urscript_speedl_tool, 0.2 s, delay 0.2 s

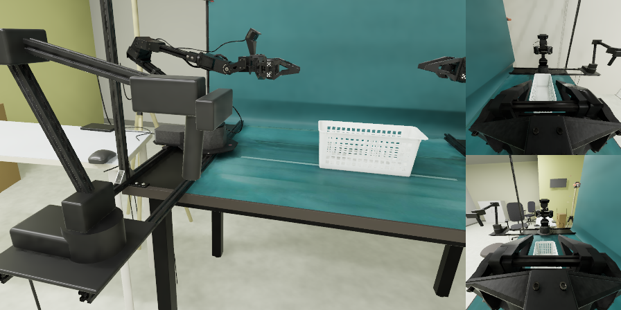R 551 78 952, -97 -8 24, 24 2 97, 56. L 191 99 1038, 97 -4 -24, -24 -3 -97, 56. Camera 398, 0 35 94, 100 -1 0

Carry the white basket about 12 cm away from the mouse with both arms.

speedl(in_tool([-0.075, -0.032, 0.043, 0.09, -0.50, 0.06]), a=5) # right
rq_move(0) # right
speedl(in_tool([-0.037, -0.028, 0.082, 0.10, -0.47, 0.06]), a=5) # left
rq_move(0) # left
